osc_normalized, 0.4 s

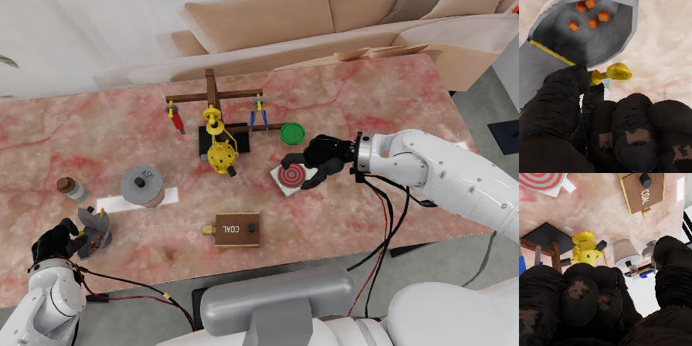R 359 -173 229, -38 67 -64, -87 -50 0, 49, tips -1 -115 203, 1 -179 202, 8 -122 130, 21 -121 123, 31 -118 111. L 350 418 88, 53 -42 -74, 61 79 -2, 8, tips 1 130 184, -4 156 186, -1 122 125, 9 123 120, 18 125 100. Camera 78 -32 914, 40 -7 -91, -17 -99 0

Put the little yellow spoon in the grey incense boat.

[0.000, 0.000, 0.000, 0.000, 0.000, 0.000, -0.08, 0.000, 0.000, 0.000, 0.000, 0.000, 0.000, 0.000, 0.000, 0.000, 0.000, 0.000, 0.000, 0.000, 0.000, 0.000, -0.024, -0.069, -0.158, -0.001, 0.009, -0.025, 1.00, 0.000, 0.000, 0.000, 0.000, 0.000, 0.000, 0.000, 0.000, 0.000, 0.000, 0.000, 0.000, 0.000, 0.000, 0.000]
